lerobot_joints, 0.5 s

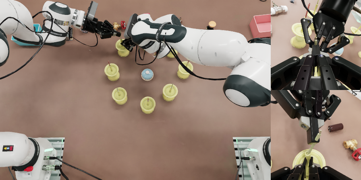R joints 48 52 1 -81 72 163 -91, 553 121 94, 19 68 -71, 96 -27 0, 8. L joints 2 40 -19 -102 -70 118 114, 568 142 154, -17 -91 -38, -94 3 34, 3. Camera -36 21 1051, 32 4 -95, 0 -100 -4
{"right_j1.pos": 48.5, "right_j2.pos": 51.8, "right_j3.pos": 1.2, "right_j4.pos": -80.7, "right_j5.pos": 71.7, "right_j6.pos": 162.6, "right_j7.pos": -90.8, "right_grip.pos": 9, "left_j1.pos": 1.5, "left_j2.pos": 40.4, "left_j3.pos": -18.8, "left_j4.pos": -102.3, "left_j5.pos": -69.6, "left_j6.pos": 117.6, "left_j7.pos": 113.8, "left_grip.pos": 3}

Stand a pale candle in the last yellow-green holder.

{"right_j1.pos": 48.6, "right_j2.pos": 52.0, "right_j3.pos": 1.2, "right_j4.pos": -80.8, "right_j5.pos": 71.7, "right_j6.pos": 162.7, "right_j7.pos": -90.6, "right_grip.pos": 0, "left_j1.pos": 1.9, "left_j2.pos": 35.2, "left_j3.pos": -20.7, "left_j4.pos": -111.3, "left_j5.pos": -78.5, "left_j6.pos": 126.3, "left_j7.pos": 135.5, "left_grip.pos": 0}
